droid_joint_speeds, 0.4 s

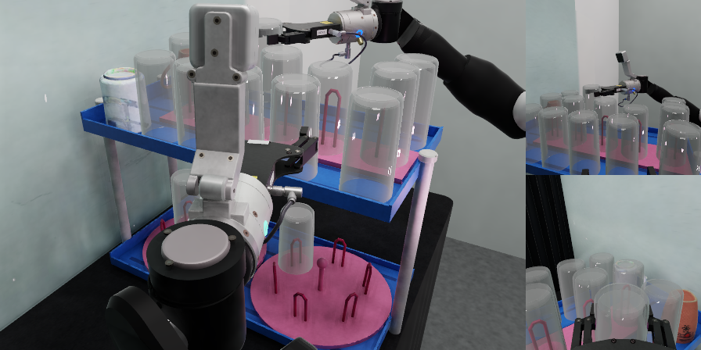R joints 47 40 -21 -90 53 33 36, 577 -124 448, 58 82 -1, 82 -58 -1, 55. L joints 2 62 -20 -111 -69 27 -56, 397 181 421, 34 -94 0, -94 -34 0, 71. Camera 165 589 631, 44 -75 -49, -86 -50 0

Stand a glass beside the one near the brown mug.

[-0.05, -0.04, -0.04, 0.04, -0.05, -0.09, 0.01, 0.40, 0.00, 0.00, 0.00, 0.00, 0.00, 0.00, 0.00, 0.00]
